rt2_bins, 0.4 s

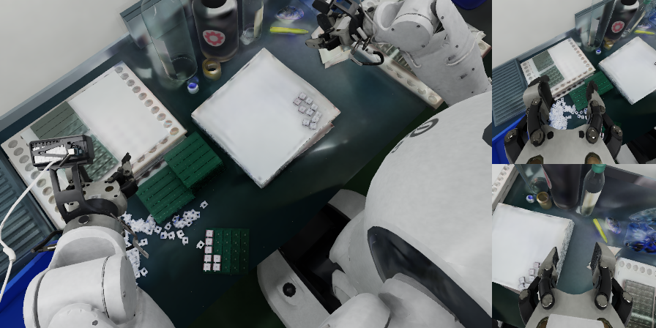R 454 -226 183, 74 23 -63, 33 -94 5, 63. L 439 341 310, 78 -35 -52, -47 -88 -11, 62. Camera 158 261 819, 23 -20 -95, -66 -75 0

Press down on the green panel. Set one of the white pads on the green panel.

0 125 138 118 100 157 193 215 77 133 78 173 101 45 254
